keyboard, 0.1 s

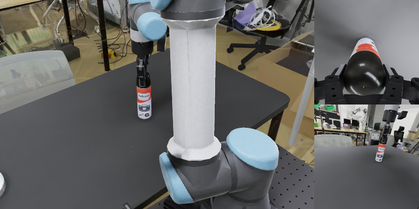R -49 606 999, 0 100 0, -8 0 -100, 47. Camera 776, 0 59 81, 100 0 0

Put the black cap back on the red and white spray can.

> f1 x40
